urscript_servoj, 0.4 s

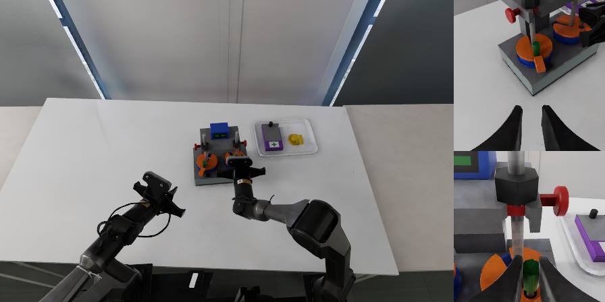R joints 56 113 -56 67 -50 -37, 404 -25 129, 94 8 -32, 9 -100 2, 14. L joints -26 48 -26 -2 17 3, 244 184 199, 76 -32 -57, -46 -88 -11, 20. Camera -107 9 960, 55 1 -84, 4 -100 1
servoj([0.9765, 1.9685, -0.9726, 1.1730, -0.8681, -0.6452]) # right
rq_move(219) # right
servoj([-0.4451, 0.8405, -0.4462, -0.0417, 0.2933, 0.0504]) # left
rq_move(205) # left

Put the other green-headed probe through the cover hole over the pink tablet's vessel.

servoj([0.9667, 2.0023, -0.9818, 1.1730, -0.8460, -0.6419]) # right
rq_move(255) # right
rq_move(204) # left
